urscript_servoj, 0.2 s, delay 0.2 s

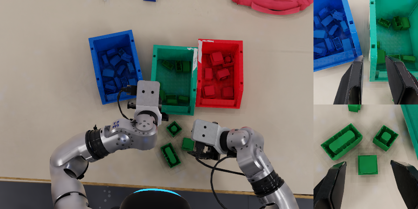R joints -35 -53 22 -18 15 41 69, 249 -77 59, 5 69 -72, 100 -10 -2, 52. L joints -63 30 -44 -15 -106 29 91, 342 42 111, 76 2 -66, 3 -100 0, 25. Camera 40 -7 1067, 28 3 -96, 11 -99 0
servoj([-0.6105, -0.9337, 0.3755, -0.3175, 0.2615, 0.7226, 1.1972]) # right
rq_move(93) # right
servoj([-1.0910, 0.5301, -0.7679, -0.2544, -1.8482, 0.5128, 1.5964]) # left
rq_move(176) # left

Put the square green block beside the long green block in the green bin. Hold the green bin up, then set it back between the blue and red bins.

rq_move(100) # right
servoj([-1.1123, 0.5202, -0.7721, -0.2285, -1.8441, 0.5074, 1.5957]) # left
rq_move(180) # left
